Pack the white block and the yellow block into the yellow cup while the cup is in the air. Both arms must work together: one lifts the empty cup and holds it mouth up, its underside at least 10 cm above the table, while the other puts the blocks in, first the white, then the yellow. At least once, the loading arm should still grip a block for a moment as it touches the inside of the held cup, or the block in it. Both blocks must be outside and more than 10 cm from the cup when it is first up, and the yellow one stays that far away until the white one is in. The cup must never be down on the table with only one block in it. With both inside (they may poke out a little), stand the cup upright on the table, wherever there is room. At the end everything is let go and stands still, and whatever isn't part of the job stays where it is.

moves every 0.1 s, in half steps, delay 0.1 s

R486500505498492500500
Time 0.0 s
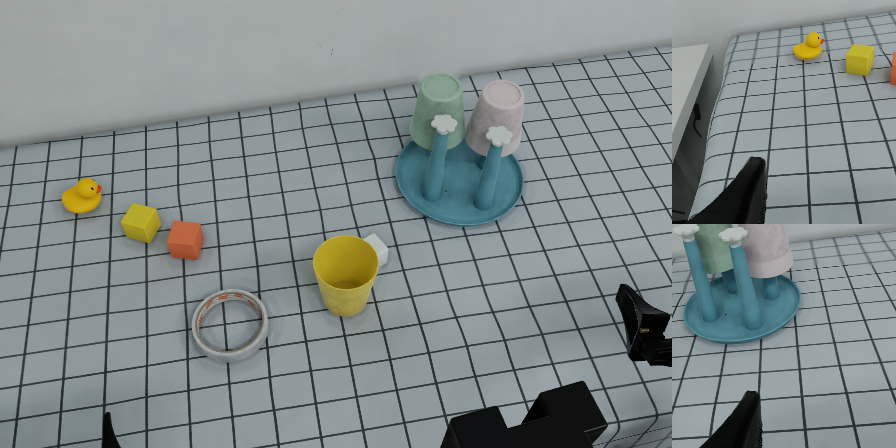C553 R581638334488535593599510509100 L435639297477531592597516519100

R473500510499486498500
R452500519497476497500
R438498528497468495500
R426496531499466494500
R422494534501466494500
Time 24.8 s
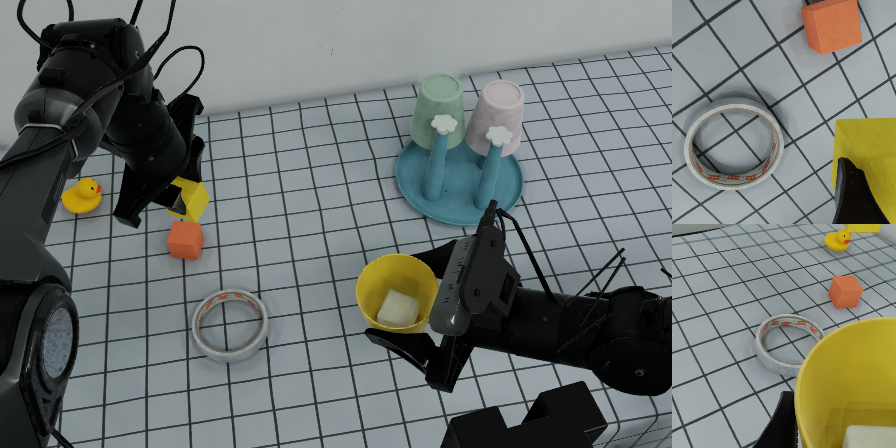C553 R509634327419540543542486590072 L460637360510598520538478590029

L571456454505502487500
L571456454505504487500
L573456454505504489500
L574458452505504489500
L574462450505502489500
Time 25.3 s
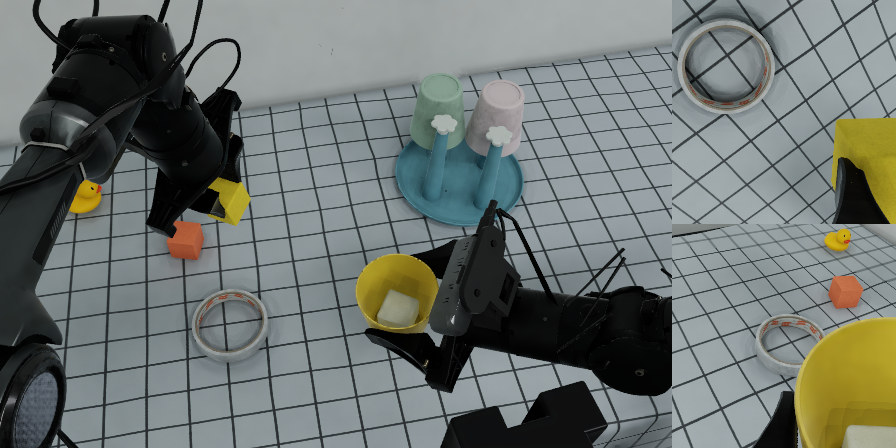C553 R509634327419540543542486590072 L473627352516596524539471587029

L573468448503502488500
L575472446502502490500
L575474448500502490500
L576478449500502492500
L575482448500502492500
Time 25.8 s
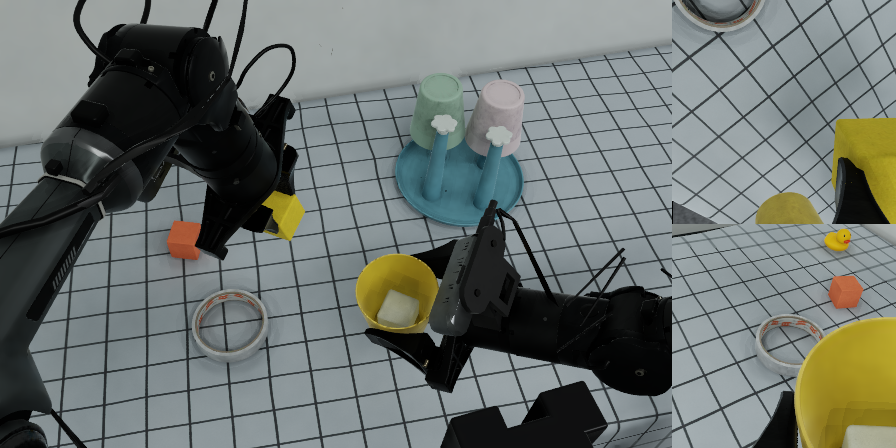C553 R509634327419540543542486590072 L487620342522594526540467586029

L573488446
L571492447499500496500
L550496465
L543498469
L540500473
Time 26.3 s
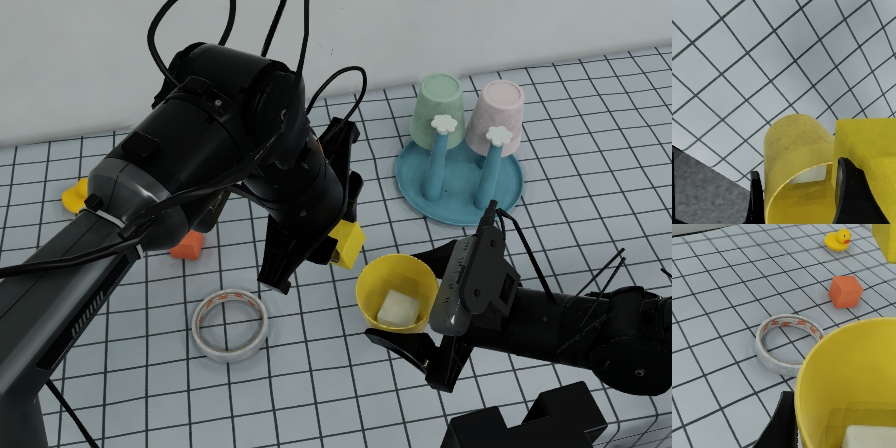C553 R509634327419540543542486590072 L500618332525594525540467585029

L542500473
L536500478503500497500
L531500483
L526498486
L524498487
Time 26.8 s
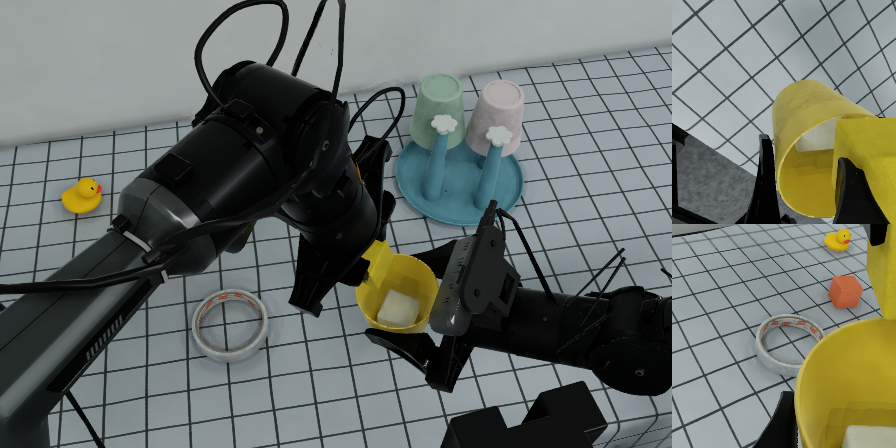C553 R509634327419540543542486590072 L506618327524594525541467585029

L521498489
L521498489
L521498489
L521498491
L516498494
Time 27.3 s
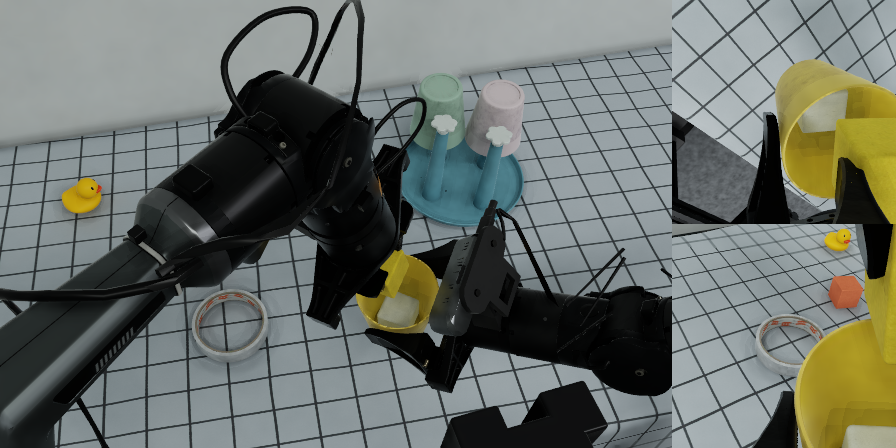C553 R509634327419540543542486590072 L510618325524594525541467585029

L511498497
L508498500
L508498500
L508498500
L508498500
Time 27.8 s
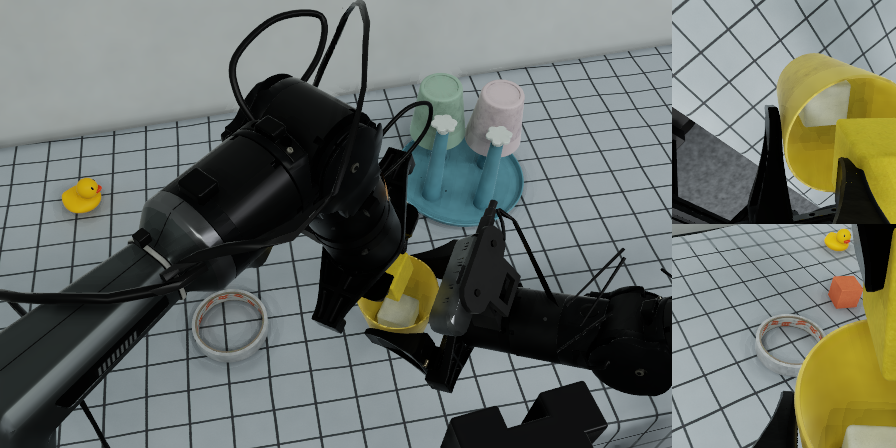C553 R509634327419540543542486590072 L510618324524594525541467585029

L506500499
hold
hold
hold
hold
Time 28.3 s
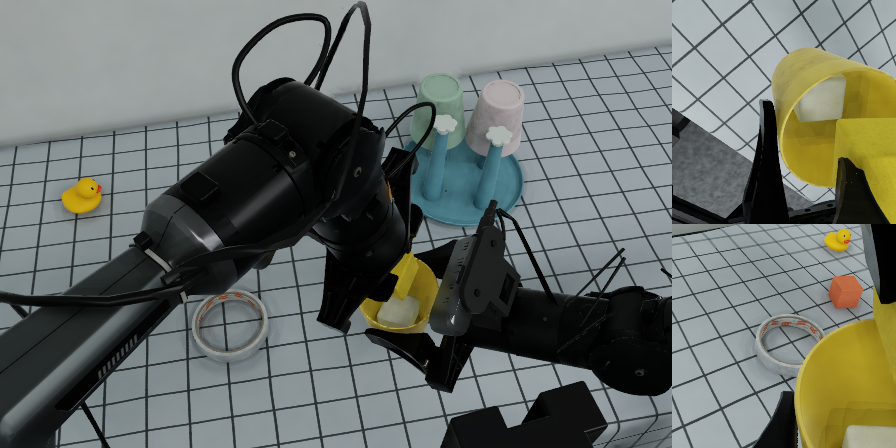C553 R509634327419540543542486590072 L511618324525593526540466585029

L503514503495500503500
L509530504490498506500
L513548505485498511500
L515556508483498512500
L509542504487500509500
L505536503489500510500
L504532501490500508500
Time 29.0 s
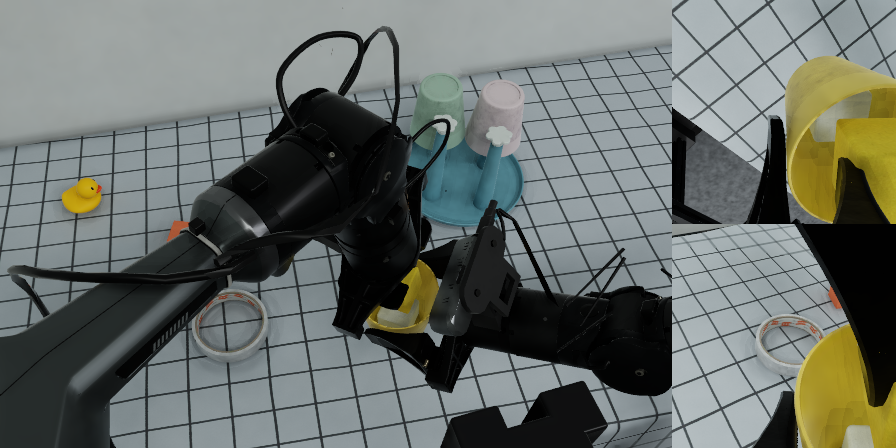C553 R509634327419540543542486590072 L513626326520596520541474587029

L504534501490500508500
L502528500492500506500
L502524500492500506500
L502522500492500506500
L502524500492500506500
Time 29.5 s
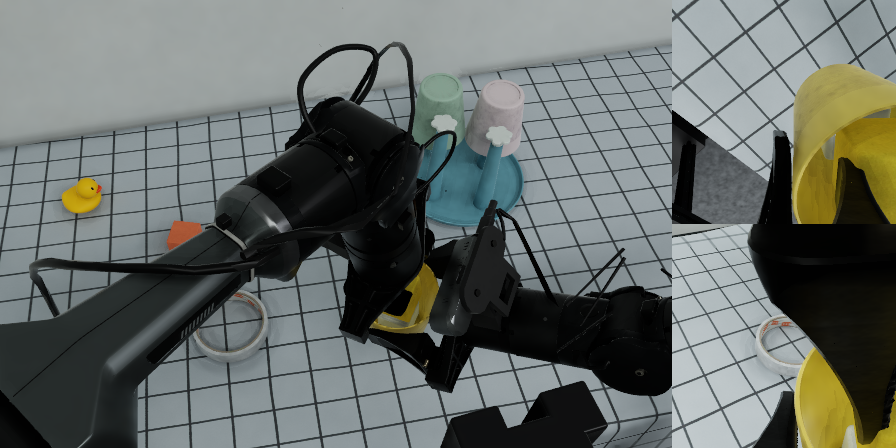C553 R509634327419540543542486590072 L514631326517597516542478588029

L502522500493500504500
L502522500495500505500
L502516500495500505500
L500512500495500503500
L500508500
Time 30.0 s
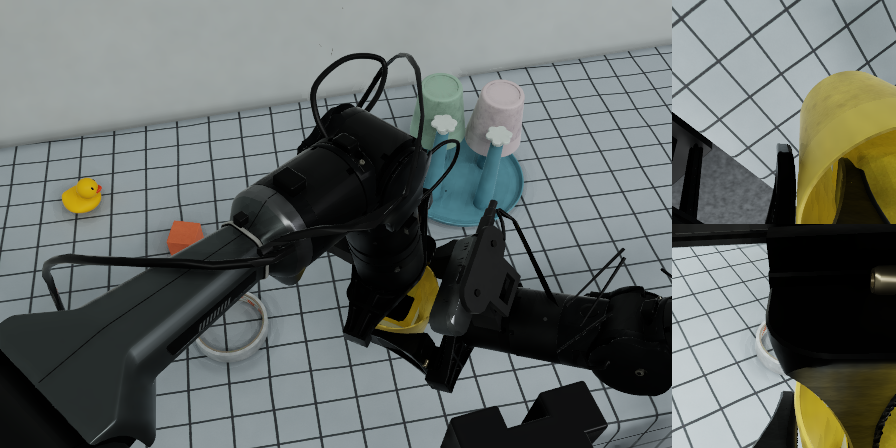C553 R509634327419540543542486590072 L514634326515598514542481589029

L500506500
L498506500
L498506500
L500504500
hold
hold
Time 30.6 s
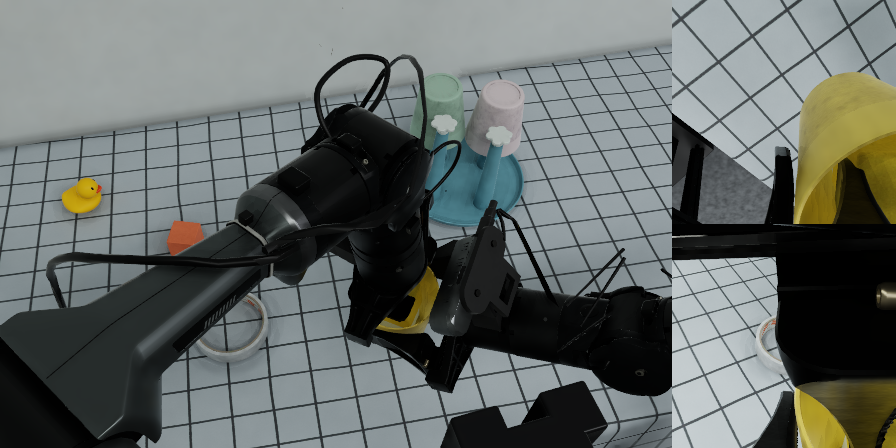C553 R509634327419540543542486590072 L515635326515598513542482589029

hold
hold
L498500500500500500514
L499500498500500500512
L500496498500500500507
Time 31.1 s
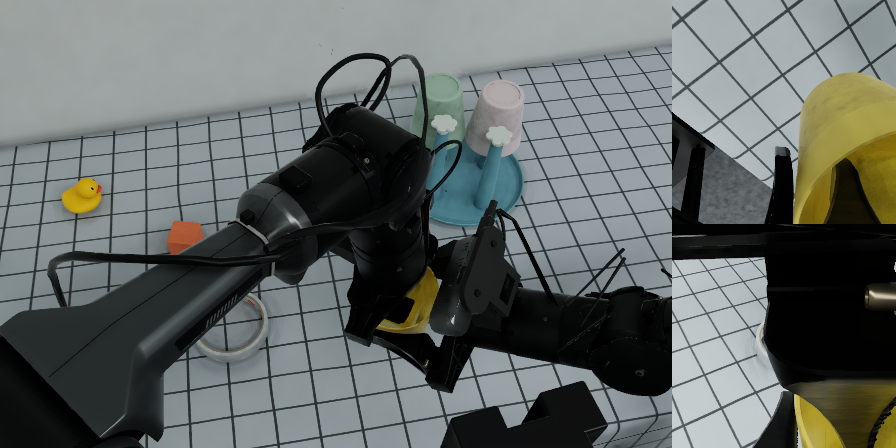C553 R509634327419540543542486590072 L515635326515598513542482589037

L500494498
L497474497505500497500
L494456499510500492500
L486432497515500487500
L481412495519500482500
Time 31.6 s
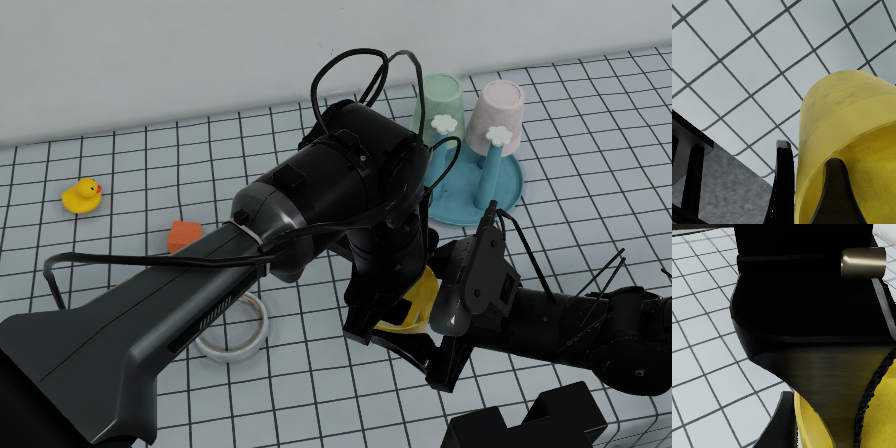C553 R509634327419540543542486590072 L514632326516598515542480588040

L481422495518500486500
L460446503513500489500
L442466508510500494500
R492512517498504501500 L426480515507502496500
R485522535495508503500 L422486516507502498500
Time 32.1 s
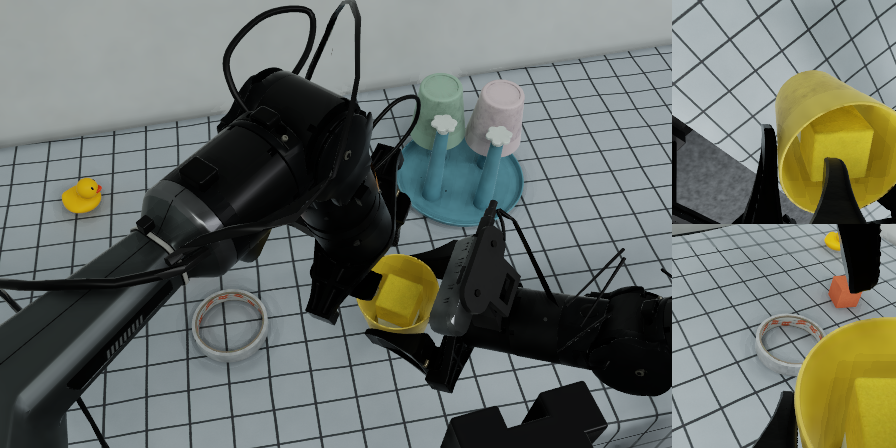C553 R509634327419540543541486590072 L507620327523594524539469587040

R476534554494514507500 L424488516507502498500
R471536569494516509500 L425490519507502496500
R469536575493518511500 L425490519507504496500
R469536577493518513500 L425488519507504496500
R469536575493518513500 L425488519509504496500
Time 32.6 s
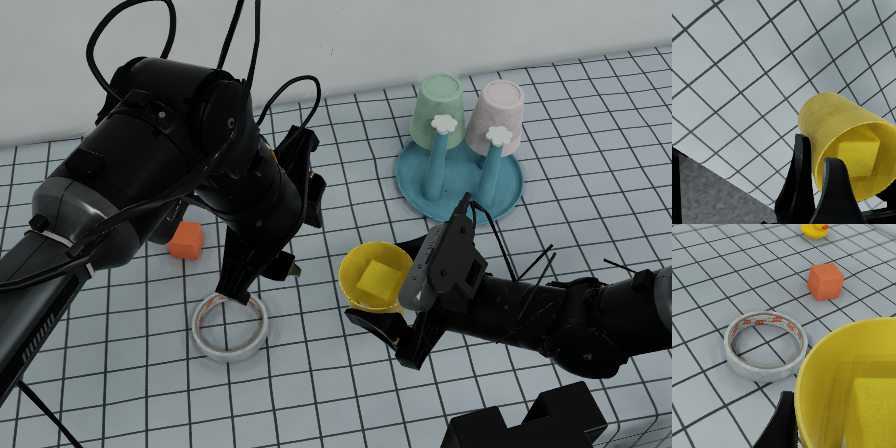C553 R505642338422541548549491587072 L490618331524594525539467586040

R469538575493518511500 L425488519509502496500
R473546569493518511500 L432490516507502498500
R476548562496516509500 L441492512507502498500
R485538544496512507500 L462494505
R492534533497510505500 L482494500
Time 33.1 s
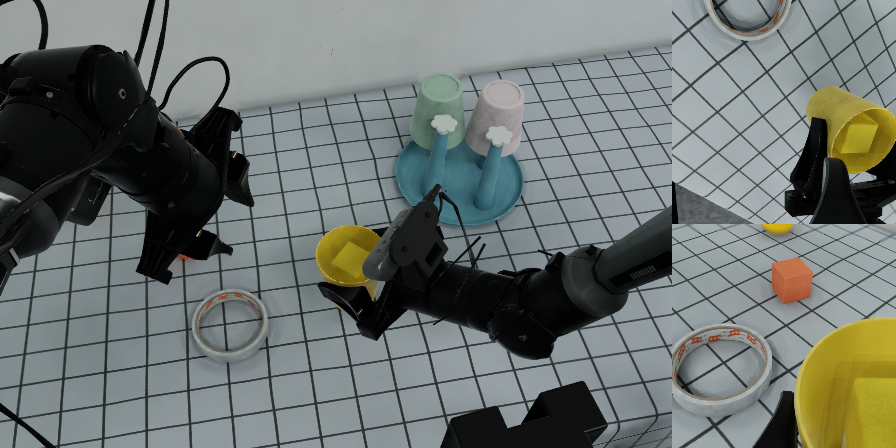C553 R499652350426539554557497582072 L476617336526592529538463585040

R496534526499508506500 L495494495
R496536524499508506500 L499496494
R499526520499506506500 L499496494
R500520516499506504500 L499496494
R502518515499506504500 L499496494
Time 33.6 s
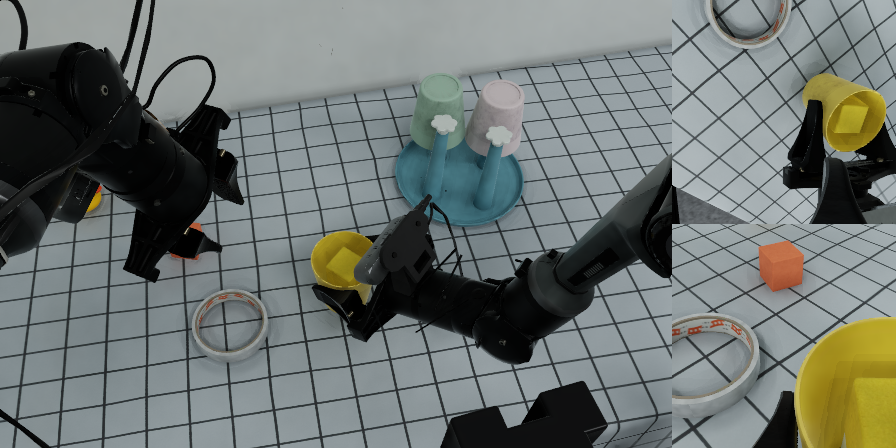C553 R498659353426539556560498580072 L474617336526592529538462584040

R501520513 L501496496
R501520513
R501518513
R501518513
R501514511
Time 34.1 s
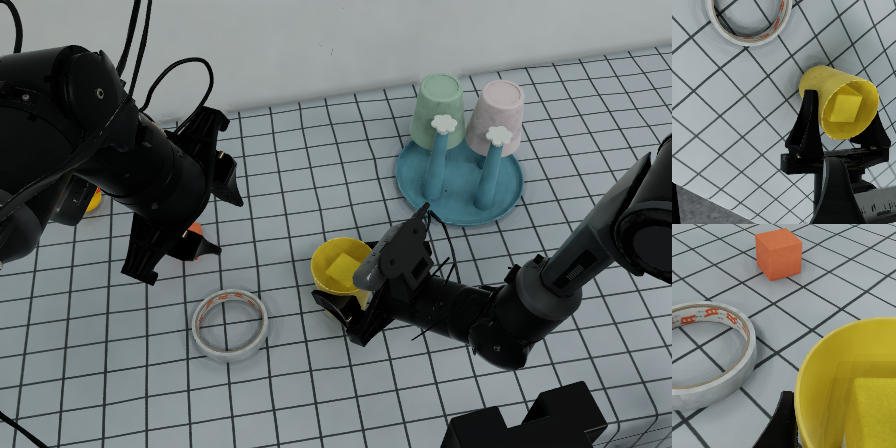C553 R498662353426539556560499580072 L474616335527592529539462584040

R503508511
R503502511
R503502511
R503502511
R503502511
R502502509
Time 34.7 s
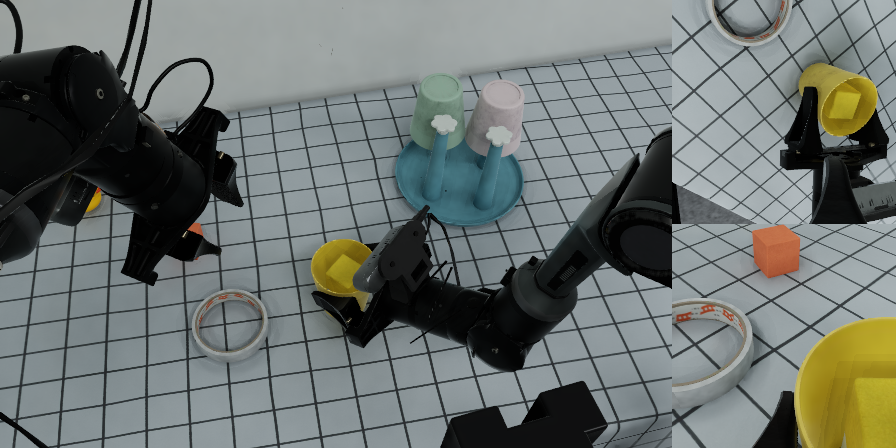C553 R498664354427538556561499580072 L474616335527592529539462584040

R501502504
hold
hold
R502502500500500500514
R500500500500500500514
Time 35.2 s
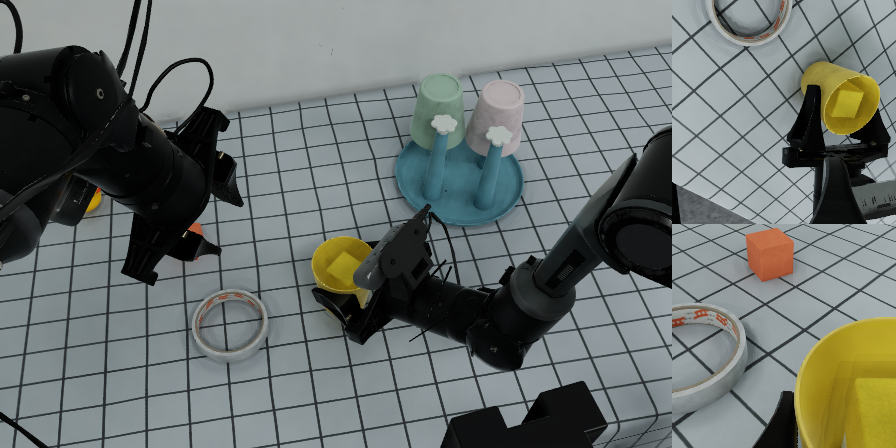C553 R498664355427537557562500579074 L474616335527592530539462584040

R502498499500500498523
R503498495500500498516
R518486486500500498508
R531474475
R546458462499498498500
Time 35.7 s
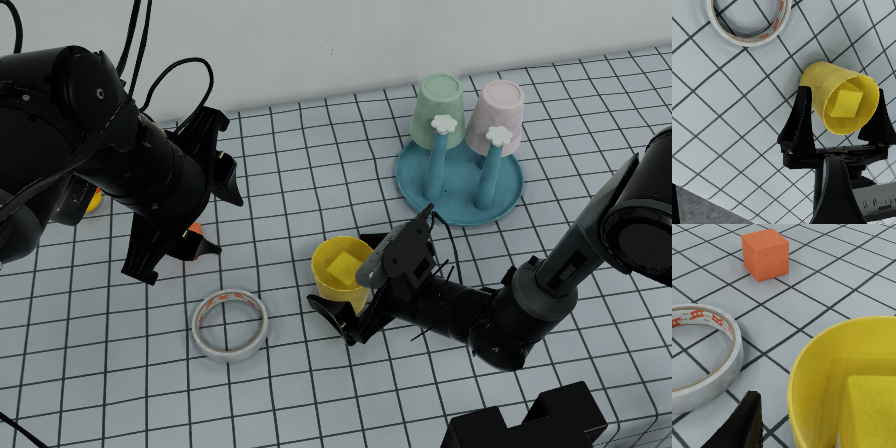C553 R499663354428537558562500578099 L474616335527592530539462584040

R552450457497498495500
R557440452492498490500
R560436449488498483500
R557444454484498480500
R549458459485498478500
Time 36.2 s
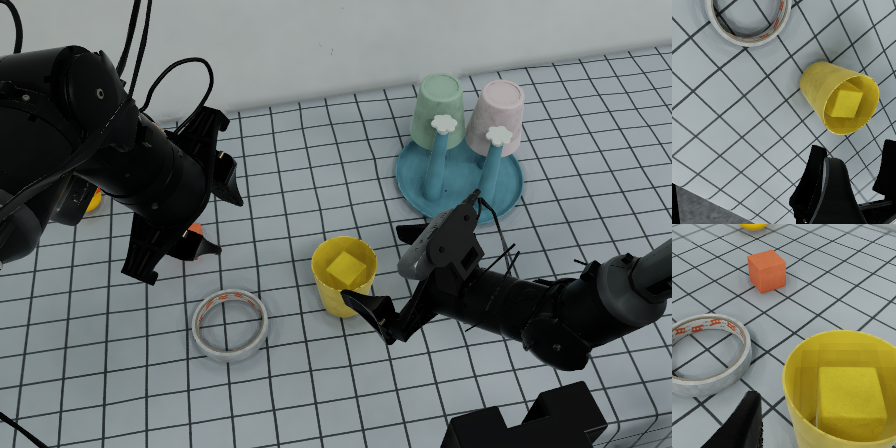C553 R509649348429540557563501578099 L474616335527592530539462584040

R532482469488496481500
R519500480493496486500
R507506487498496493500
R502502490
R500500492
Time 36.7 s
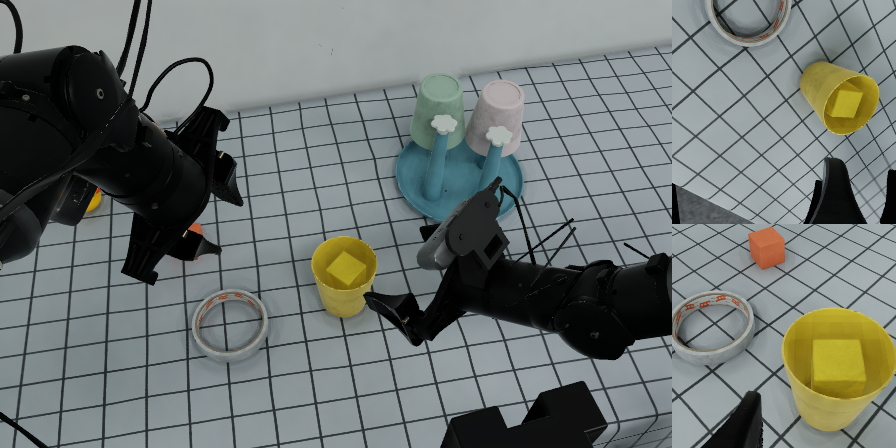C553 R514645344432549555563501578099 L474616335527592530539462584040

R500500492
R502500492
R502502492
R501504494
R501504496
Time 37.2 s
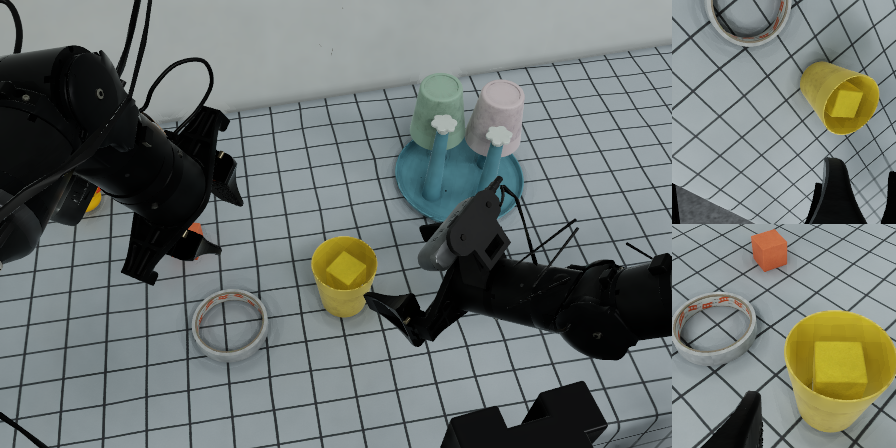C553 R514644344432549554562500578099 L474616335527592530539462584040

hold
hold
hold
hold
hold
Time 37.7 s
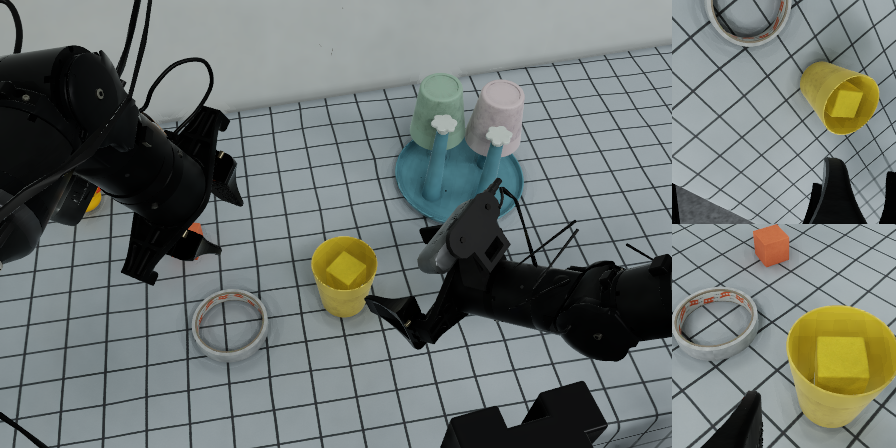C553 R514645343432550554562500579099 L474616335527592530539462584040

hold
hold
hold
hold
hold
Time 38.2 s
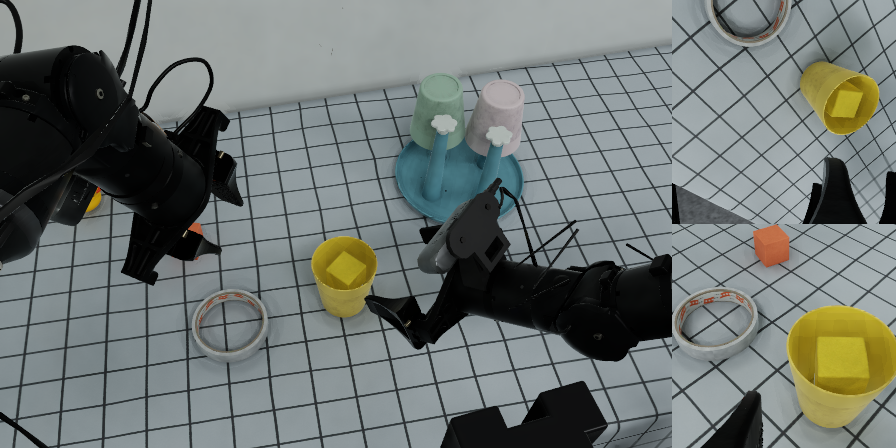C553 R514645343432550554562500579099 L474616335527592530539462584040

hold
hold
hold
hold
hold
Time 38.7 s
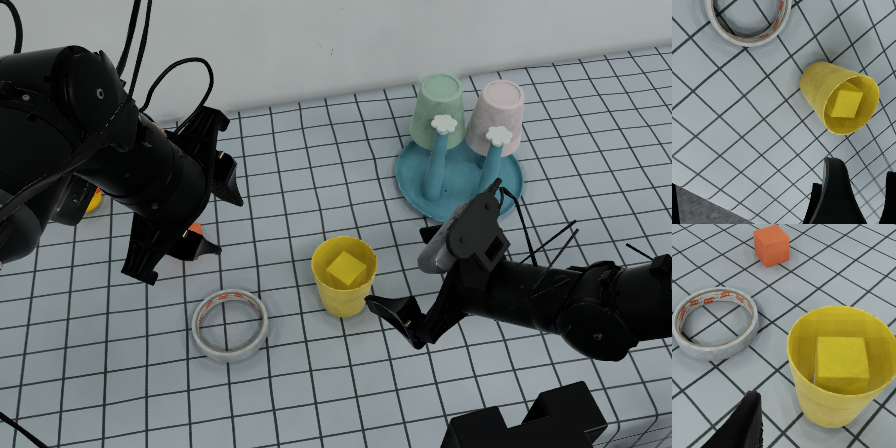C553 R514645343432550554562500579099 L474616335527592530539462584040

done
